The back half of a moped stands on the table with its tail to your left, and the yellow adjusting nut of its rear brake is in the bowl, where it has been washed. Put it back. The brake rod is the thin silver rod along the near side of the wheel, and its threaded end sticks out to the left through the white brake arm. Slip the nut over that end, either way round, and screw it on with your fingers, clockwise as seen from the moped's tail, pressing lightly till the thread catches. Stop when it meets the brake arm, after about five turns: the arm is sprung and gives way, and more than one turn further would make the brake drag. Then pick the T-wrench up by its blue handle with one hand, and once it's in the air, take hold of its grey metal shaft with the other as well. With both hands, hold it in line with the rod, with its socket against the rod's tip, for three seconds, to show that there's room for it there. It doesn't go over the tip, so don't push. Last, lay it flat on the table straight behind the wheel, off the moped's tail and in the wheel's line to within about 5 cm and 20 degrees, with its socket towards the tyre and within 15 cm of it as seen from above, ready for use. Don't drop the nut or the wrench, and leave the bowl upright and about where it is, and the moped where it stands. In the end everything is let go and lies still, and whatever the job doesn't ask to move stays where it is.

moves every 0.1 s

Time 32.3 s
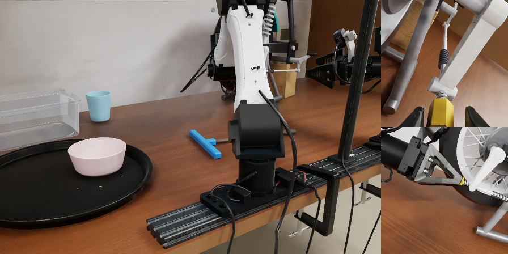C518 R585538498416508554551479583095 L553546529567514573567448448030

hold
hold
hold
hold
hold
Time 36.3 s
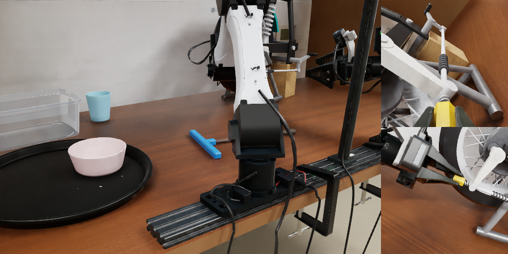C518 R585538498416508554551479583095 L552546529567513573529587459016

L502503501557510562490
L501502501557510562490
L501502501525505528516
L501501501493499493516
L501501501468495466511
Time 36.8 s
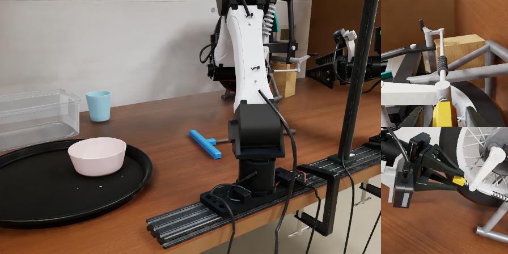C518 R585538498416508554551479583095 L553546529567513573488599493030

L501501501455493451500
L501501501448491445500
L501502501444491441500
L501503501442491439500
L501503501441491438500
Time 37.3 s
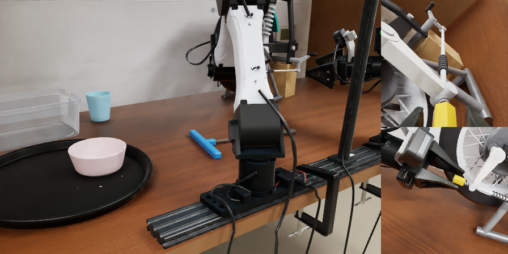C518 R585538498416508554551479583095 L553546529567512573551564442030

L501503501441491438500
L500503501441491438500
L500503501441490439500
L500503501441490439500
L500503501457493456500
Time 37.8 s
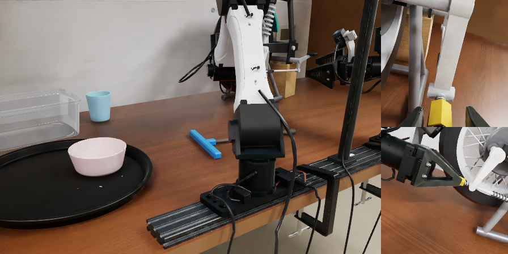C518 R585538498416508554551479583095 L553546529567513573573470438030

L500502501473496472500
L500503501486498486500
L500503501493499493500
L500503501496499497500
L501503501497499498500
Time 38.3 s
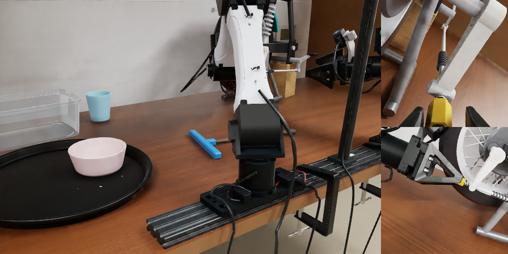C518 R585538498416508554551479583095 L553546529568513573567448447030

L500503501
L500503501
L500502501
L500502501
L500502501
L500502501
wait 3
L501501501516503518478
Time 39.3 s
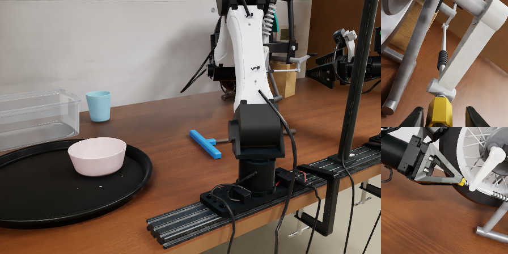C518 R585538498416508554551479583095 L553546529567513573567448447024

L501501500532506535478
L502500500546509548490
L502499500552510555493
L502499500555511559493
L503499500557512560493
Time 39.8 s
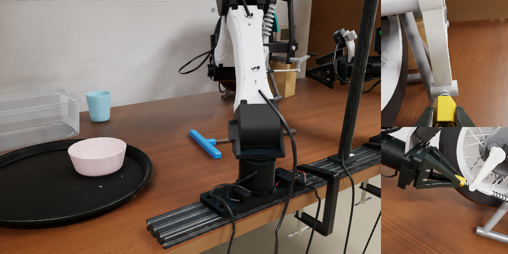C518 R585538498416508554551479583095 L552547530566514574570523433016

L503499499558512561490
L503499499558512561490
L504499499558513562490
L504499499557513562490
L504499498557513562490
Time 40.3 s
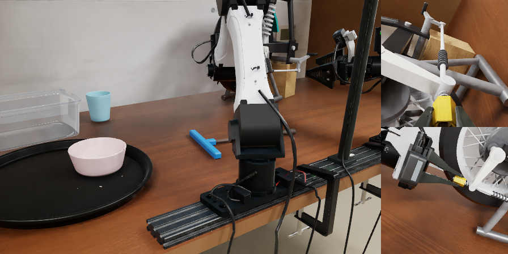C518 R585538498416508554551479583095 L552546530565514574514595471016

L504499498557513561490
L504500498525507527515
L504500498493502492515
L504500498468497465511
L504500498455495450500
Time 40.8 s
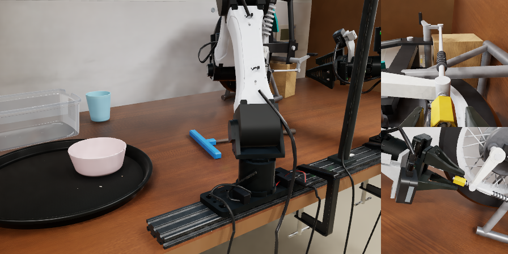C518 R585538498416508554551479583095 L552546530565514574498599483030

L504499498449493443500
L504500498445493439500
L504500498444493438500
L504500498443492437500
L504500498443492437500
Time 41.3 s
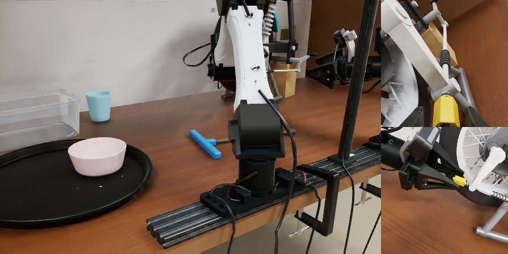C518 R585538498416508554551479583095 L552546530565514574561548437030

L504500498443492437500
L504500498443492437500
L504500498443492437500
L504500498474498471478
L504500498506504505478
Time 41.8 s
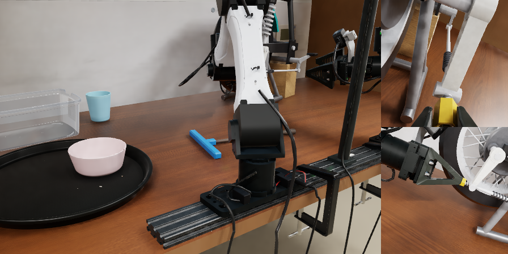C518 R585538498416508554551479583095 L552546530566514574573468440017

L504500498531508533490
L503500499545509548493
L503500499551511555493
L503501499554511559492
L503500499556512560490
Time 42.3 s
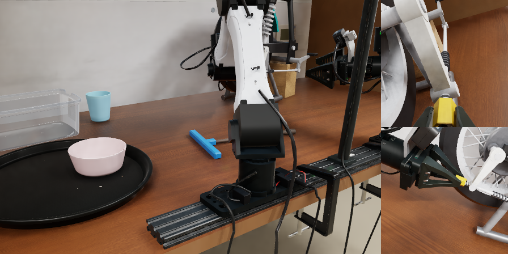C518 R585538498416508554551479583095 L552546530566514574563543436016

L503501499556512561490
L503500499557512561490
L503500499557512561490
L503500499557512561490
L503501499557512561490
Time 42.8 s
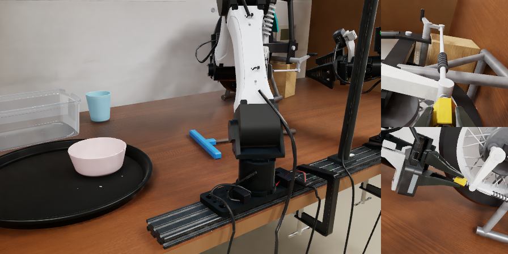C518 R585538498416508554551479583095 L552546530566514574499599483016

L503501499525506527515
L503501499494501493515
L502500499469497465511
L502501499455494451500
L503500499449493444500
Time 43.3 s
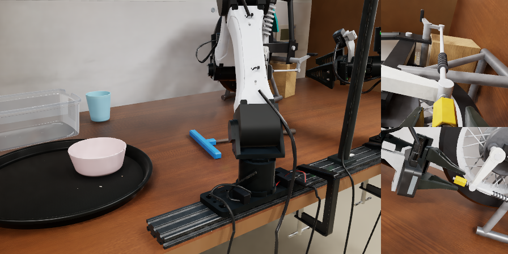C518 R585538498416508554551479583095 L552546530566514574512595472030

L503500499446492440500
L502501499444492438500
L502501499443492437500
L502501499443492437500
L502501499442492437500
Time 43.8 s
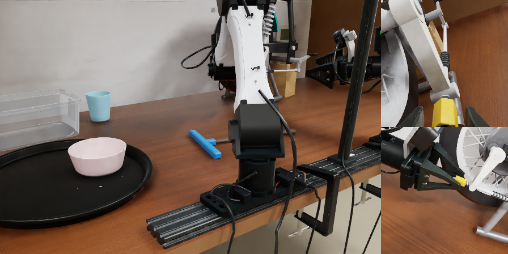C518 R585538498416508554551479583095 L552546530566514574569529433030

L502501499443492437500
L503501499443492437500
L503501499458495454500
L503501499474497471500
L503501499487500485500
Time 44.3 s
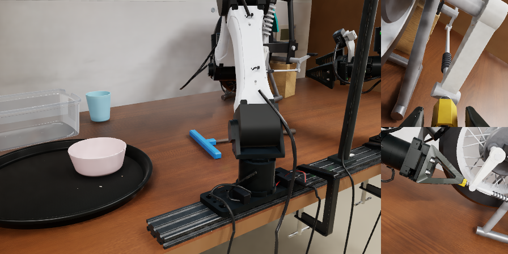C518 R585538498416508554551479583095 L553546530566514574570453446030

L503501499493501492500
L503501498497501496500
L503501498498502497500
L503501499
L502501499
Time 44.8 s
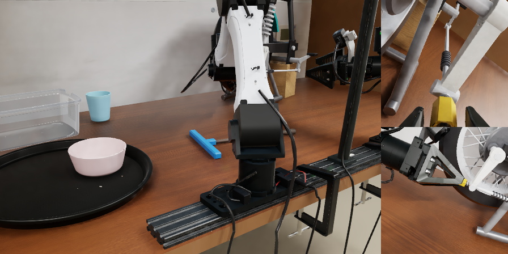C518 R585538498416508554551479583095 L553547530567514573567447449030

hold
L501498500
L500497501
L500497501
L500498501
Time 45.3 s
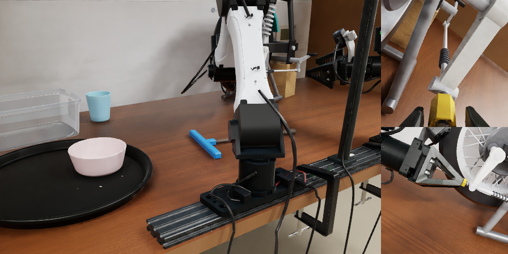C518 R585538498416508554551479583095 L553547529568514572566446448030

L500498501517502518478
L500498501533505535478
L500498501546507549490
L500497500553509556493
L501497500556510559493
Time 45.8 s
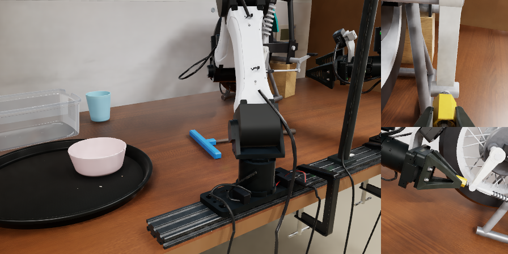C518 R585538498416508554551479583095 L553547530566514574574504433016

L502497499557511561493
L503497499557511561490
L503497498557512562490
L503498498557512562490
L503498498557512562490
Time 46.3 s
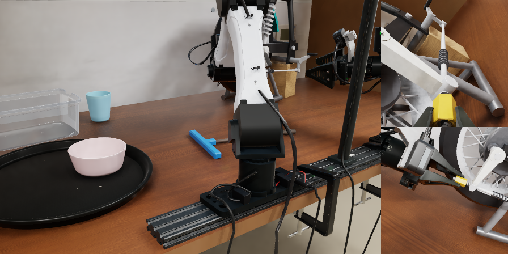C518 R585538498416508554551479583095 L552547531565514574529586459016

L504499497557512562490
L504499497557512562490
L504500496525507527516
L503501496493501493516
L503501496467497465511
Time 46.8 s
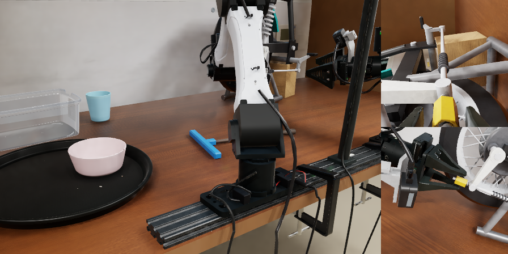C518 R585538498416508554551479583095 L553546531566513574488599494030

L502501497454494451500
L502502498447492444500
L502502498444491441500
L501502498442491439500
L501502499441491438500
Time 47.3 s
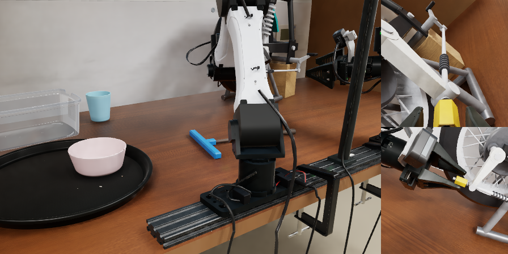C518 R585538498416508554551479583095 L553546531567513573550565443030

L501502498441491438500
L501502499441491438500
L501502499441490438500
L501502499441490438500
L501502499473495472478
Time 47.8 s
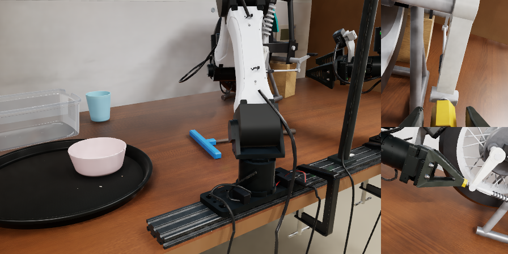C518 R585538498416508554551479583095 L553546530567512573573473437025

L501503499504501506478
L500503499530505534490
L501502499544508548493
L501502499551509555493
L501502499554509559493
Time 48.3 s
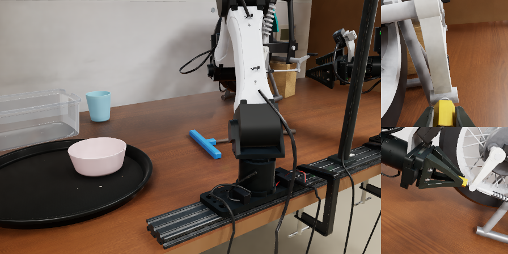C518 R585538498416508554551479583095 L553546530567513573569525432016

L501502499555509560490
L501502499556509561490
L501502499556509561490
L501502499557509562490
L501502499557509562490
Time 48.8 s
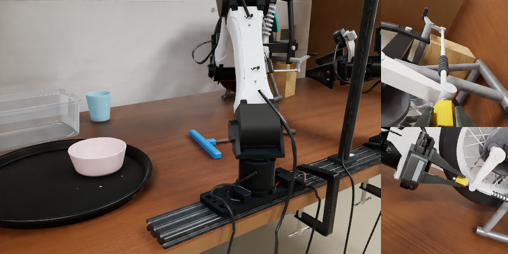C518 R585538498416508554551479583095 L553546530567513573514595471016

L500502500557509562490
L500501500525504528515
L500501500493499493515
L500501500467494466511
L501501500453492451500
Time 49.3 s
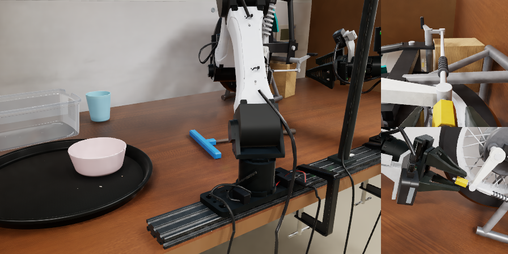C518 R585538498416508554551479583095 L553546531567513573499599484030

L501501500447491444500
L500501500444490441500
L500501500442490440500
L500501500442490439500
L500501500441490438500
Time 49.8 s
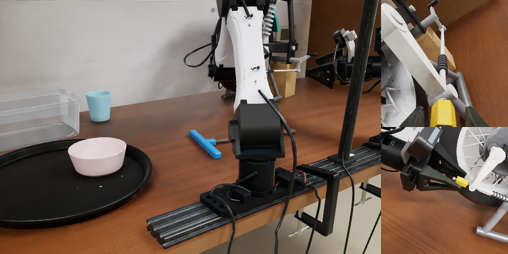C518 R585538498416508554551479583095 L553546530567513573560548436030

L500501500441490438500
L500501500441490438500
L500501499441490438500
L501501499457493455500
L501502499473495472500
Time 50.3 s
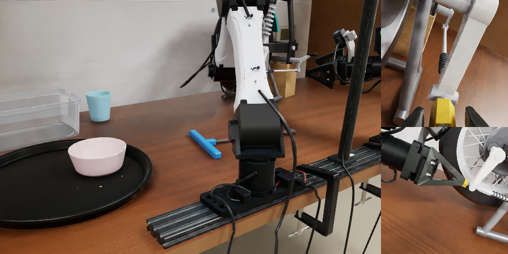C518 R585538498416508554551479583095 L553546530567513573570459442030

L501501499486498486500
L500502499493499493500
L500501499496499497500
L501502499497499498500
hold
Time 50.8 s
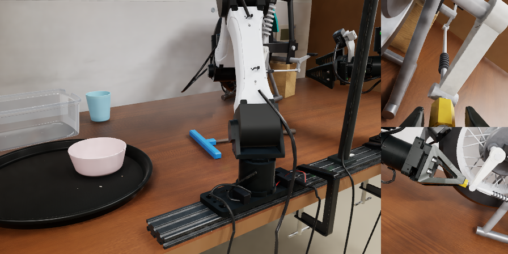C518 R585538498416508554551479583095 L553546530567513573567448447030

hold
hold
hold
L499501500516502518478
L499502500532505535478
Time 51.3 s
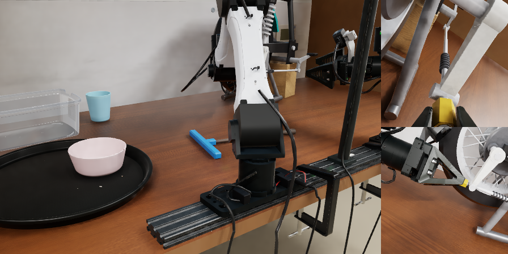C518 R585538498416508554551479583095 L553546531567513573570455444017

L499501500545507549491
L501501499552509556493
L501500499555510559493
L500501499556510561493
L501500499557510562490
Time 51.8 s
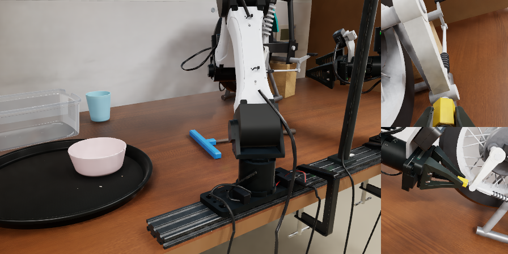C518 R585538498416508554551479583095 L553546531567513573563542435016

L501500499557511562490
L501500499557511562490
L501500499557511562490
L502500499557511562490
L502500499557511562490
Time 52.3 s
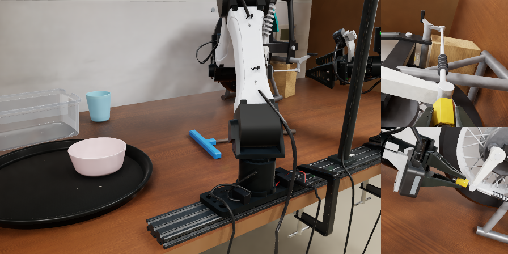C518 R585538498416508554551479583095 L553546531566513574499599484016

L502500499525506528516
L502500499494500493515
L501499499468496466511
L501499499455493451500
L501499499449492444500
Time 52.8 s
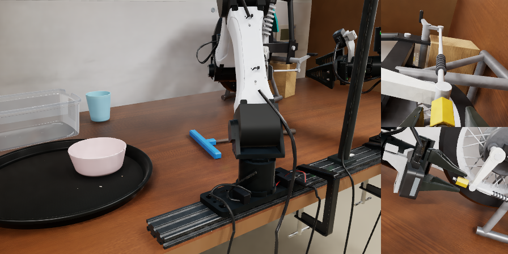C518 R585538498416508554551479583095 L553547531566514574512595471030

L502499499446492441500
L501499499444491440500
L502499499444491439500
L502499499443491438500
L501499499443491438500
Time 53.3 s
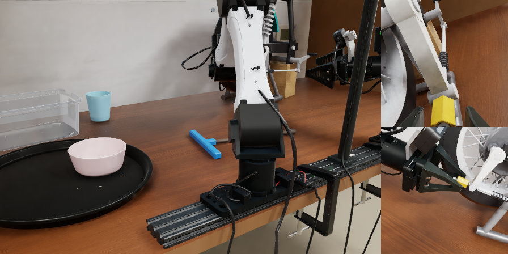C518 R585538498416508554551479583095 L553547531566514573569528433030

L501499499443491438500
L501499499443491438500
L501499499475497472478
L501499499507502507478
L502500499532507534490
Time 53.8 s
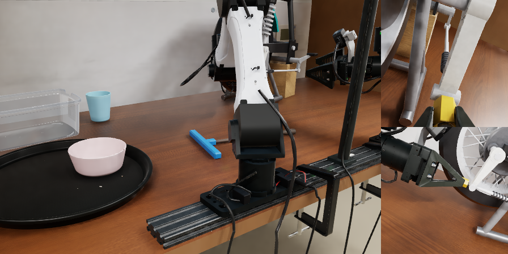C518 R585538498416508554551479583095 L553547531567514573574474438016

L502500499545509549493
L501499499552510556493
L501499499555511559493
L502499499557511561490
L503499499557512562490
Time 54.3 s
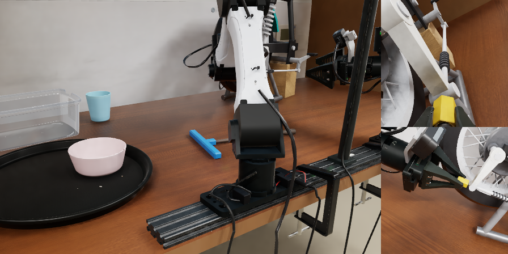C518 R585538498416508554551479583095 L553547531566514574554560441016

L503500498557512562490
L503499498558512562490
L502500498557512562490
L503500498557512562490
L503500498526507528516
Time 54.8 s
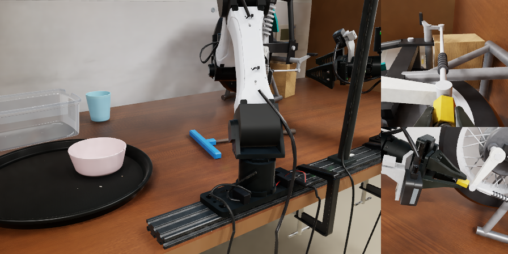C518 R585538498416508554551479583095 L553546532565513574487599494017

L503501497494502494516
L503501497469497466511
L502501498455495451500
L502501498448493444500
L502501498445493441500
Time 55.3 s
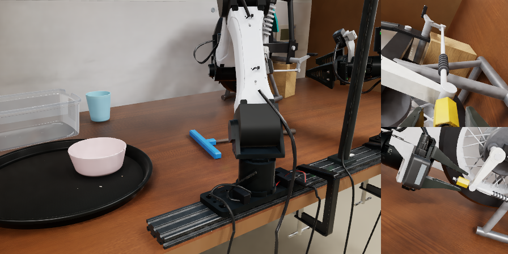C518 R585538498416508554551479583095 L553546531566513574526588461030

L502501498444492439500
L502500498443492438500
L502501499443492438500
L502501499443492438500
L502501498443492438500
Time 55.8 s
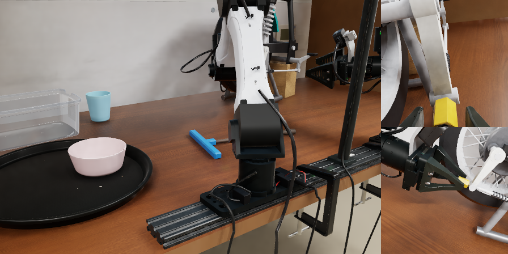C518 R585538498416508554551479583095 L553546531566513574573509433030

L502501498443492438500
L502501498458494455500
L502501498474497472500
L502501498487499486500
L501501498494500493500
